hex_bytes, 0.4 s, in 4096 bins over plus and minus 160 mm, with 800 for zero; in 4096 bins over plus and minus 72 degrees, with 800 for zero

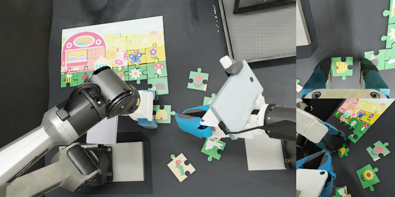R -12 599 84, -80 56 20, 52 50 69, 0. L -97 677 116, 5 100 7, 5 -7 100, 56. Camera 703, -16 96 21, 99 16 0

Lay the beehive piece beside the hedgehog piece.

800800800800800800FFF7D87C886784F8367FD912
